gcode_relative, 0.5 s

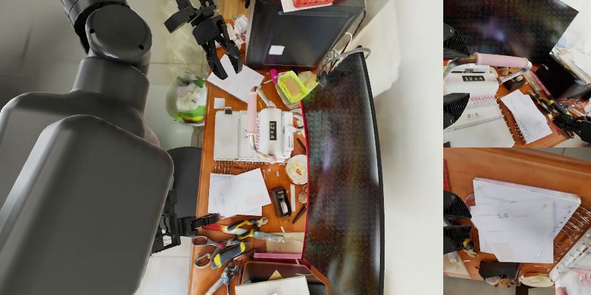R 178 -71 60, 72 23 -66, 63 20 75, 8. L 167 384 308, 57 -65 -50, -71 -7 -70, 49. Camera 186 33 925, -2 19 -98, 99 13 0

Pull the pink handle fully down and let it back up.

T1 G91 G1 X-22.2 Y-10.4 Z25.2 A0.0 B0.0 C0.0 S13.1
T2 G91 G1 X0.0 Y0.0 Z0.0 A0.0 B0.0 C0.0 S50.1
